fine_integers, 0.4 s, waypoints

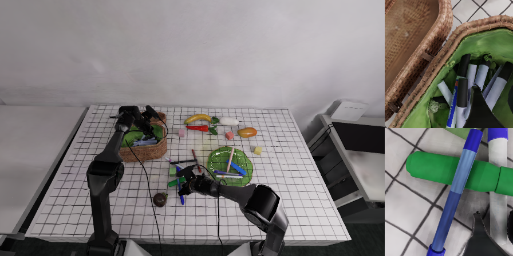R 270 4 14, 32 22 -92, 55 -83 0, 29. L 513 219 145, 30 -17 -94, -72 -69 -10, 31. Camera -65 10 894, 63 -2 -78, 1 -100 3
27035,410,1400,-28450,-8588,-5734,2858,51257,21895,14521,28028,-12188,5395,3076

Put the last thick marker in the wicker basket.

27550,510,1687,-28369,-8289,-5989,2924,51005,21159,16688,28088,-12102,6054,3034
